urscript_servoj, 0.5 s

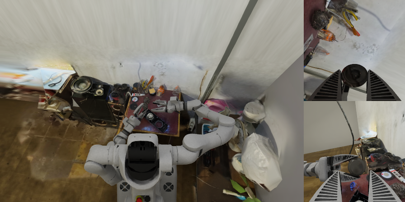R joints 20 -68 -111 -90 72 23 50, 472 -56 200, 12 96 -26, 98 -16 -14, 67. L joints 70 -16 -21 -90 -95 66 -12, 482 23 173, 80 -57 21, 12 49 87, 60. Camera -187 -36 1349, 53 0 -85, 0 -100 1
servoj([0.3521, -1.1901, -1.9346, -1.5747, 1.2572, 0.4063, 0.8802]) # right
rq_move(113) # right
servoj([1.2149, -0.2724, -0.3597, -1.5646, -1.6638, 1.1492, -0.2171]) # left
rq_move(128) # left

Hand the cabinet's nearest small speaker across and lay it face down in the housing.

rq_move(110) # right
servoj([1.2210, -0.2687, -0.3601, -1.5664, -1.6785, 1.1461, -0.2105]) # left
rq_move(139) # left
